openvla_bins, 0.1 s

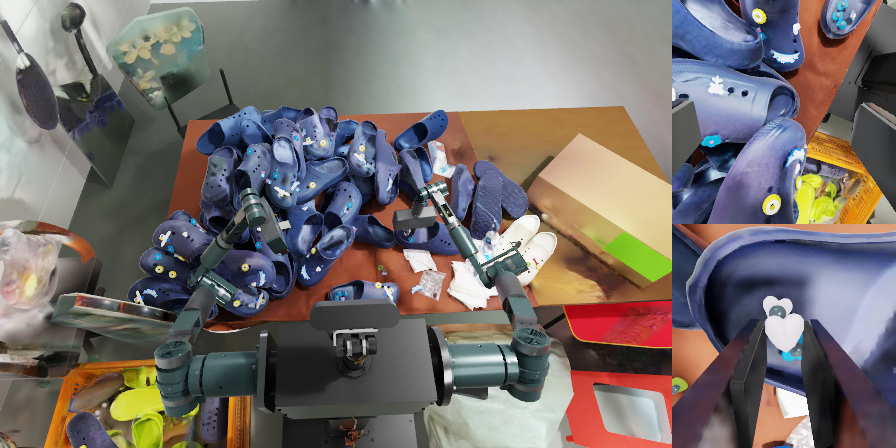R 294 31 1562, 2 46 89, 99 -13 5, 16. L -181 55 1263, 16 45 88, 40 79 -47, 78. Camera 1459, -1 -52 -86

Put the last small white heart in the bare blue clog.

130 130 135 123 128 127 40 128 128 128 128 128 128 249
